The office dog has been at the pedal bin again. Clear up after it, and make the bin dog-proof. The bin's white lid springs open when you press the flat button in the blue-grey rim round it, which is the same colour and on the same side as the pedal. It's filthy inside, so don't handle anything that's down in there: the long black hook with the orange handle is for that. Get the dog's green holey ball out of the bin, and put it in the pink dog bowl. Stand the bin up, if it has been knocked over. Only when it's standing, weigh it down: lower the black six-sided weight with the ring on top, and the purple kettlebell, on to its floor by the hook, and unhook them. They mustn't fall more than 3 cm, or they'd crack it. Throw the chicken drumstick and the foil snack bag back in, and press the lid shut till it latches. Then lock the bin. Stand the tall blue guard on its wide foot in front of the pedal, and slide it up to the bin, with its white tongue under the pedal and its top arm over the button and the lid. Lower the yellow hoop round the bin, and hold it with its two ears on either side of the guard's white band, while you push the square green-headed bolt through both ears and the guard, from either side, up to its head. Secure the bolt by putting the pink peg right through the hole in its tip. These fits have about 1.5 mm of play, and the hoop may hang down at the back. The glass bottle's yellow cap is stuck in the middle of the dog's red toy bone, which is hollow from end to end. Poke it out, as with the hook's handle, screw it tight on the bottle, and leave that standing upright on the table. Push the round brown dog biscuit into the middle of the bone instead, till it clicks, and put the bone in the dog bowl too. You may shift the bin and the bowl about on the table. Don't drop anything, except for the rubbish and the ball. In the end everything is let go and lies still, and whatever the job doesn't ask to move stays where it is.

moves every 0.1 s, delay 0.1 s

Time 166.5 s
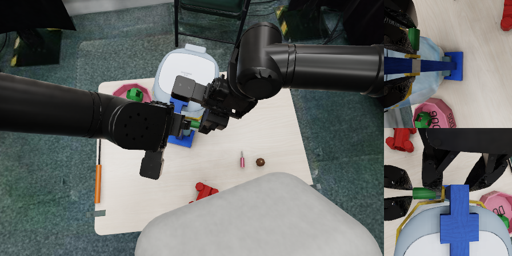C572 R506679310476597506525500597009e589584291 L487675314510593536403500525040e422555269

hold
hold
hold
L500501500500500501514
hold
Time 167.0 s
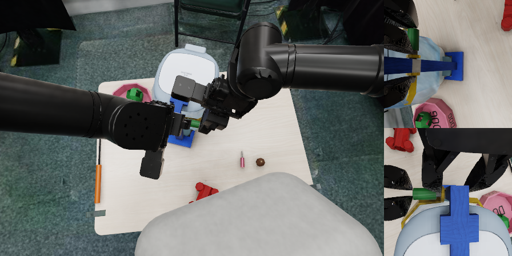C572 R506679310476597506525500597009e589584291 L487675314510593537403500525040e422555269

L500500500500500500496
L500500500500500500490
L500500500500500500490
hold
hold
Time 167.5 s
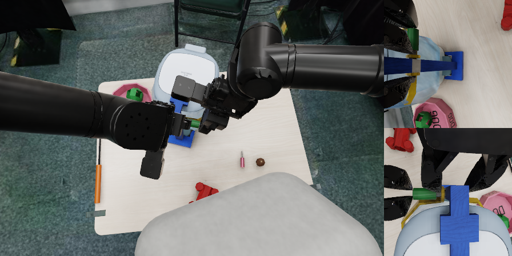C572 R506679310476597506525500597009e589584291 L487675314509593537403500525040e423555269

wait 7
L500500500500500500506
L500500500500500500506
L500500500500500500505
hold
hold
